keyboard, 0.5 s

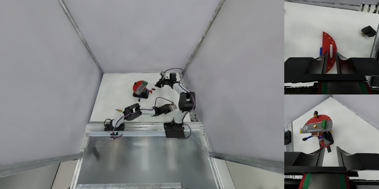R 144 801 578, -87 33 37, 46 26 85, 42. L 277 931 332, 79 48 38, 35 15 -92, 24. Camera 970, -2 87 49, 100 2 0

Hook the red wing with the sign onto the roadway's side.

R> x1 L> w1 x24
